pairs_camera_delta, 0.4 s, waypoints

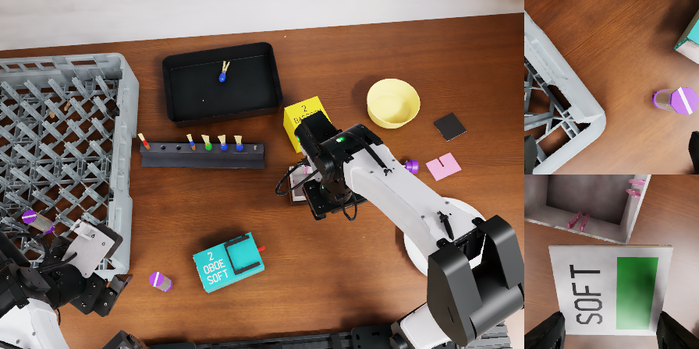R 136 59 855, 6 37 93, 93 -36 9, 55. L -273 159 759, 27 -7 96, 84 51 -19, 92. Camera 915, -1 -36 -93

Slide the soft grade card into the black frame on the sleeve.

R: position x=-37 y=-2 z=-31 rotation rx=+2.7 ry=-9.7 rz=-21.8 grip=-5 | L: position x=+0 y=+0 z=+0 grip=-1
